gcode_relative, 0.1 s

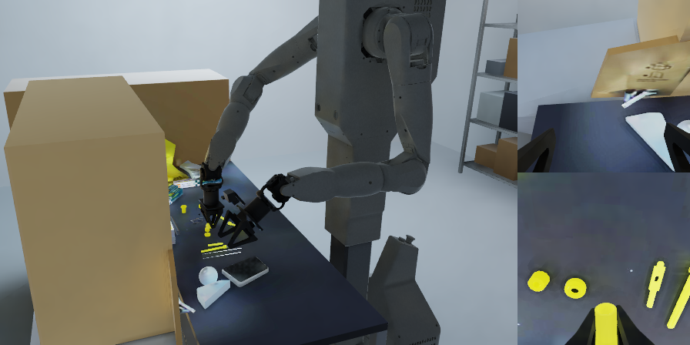R 519 -150 59, 1 0 -100, -4 100 0, 16. L 603 279 224, 80 5 -59, -4 -99 -14, 89. Base. Camera 985 1445 869, -36 -87 -34, -92 38 0

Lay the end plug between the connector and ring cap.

T1 G91 G1 X1.7 Y7.4 Z-8.4 A0.3 B-0.1 C0.0 S6.4
